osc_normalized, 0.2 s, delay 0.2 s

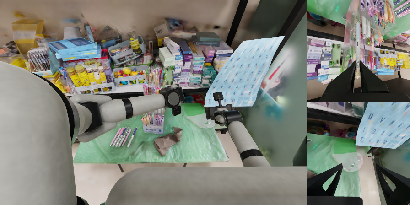R 590 -290 169, 74 -15 -65, 0 -98 22, 89. L 602 20 296, 68 34 -64, -46 89 -1, 11. Base. Camera 62 61 781, 70 2 -71, 0 -100 -2

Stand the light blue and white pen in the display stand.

[0.000, 0.000, 0.000, 0.000, 0.000, 0.000, -0.99, 0.003, -0.003, -0.130, 0.000, 0.000, 0.000, 0.85, 0.000, 0.000, 0.000]
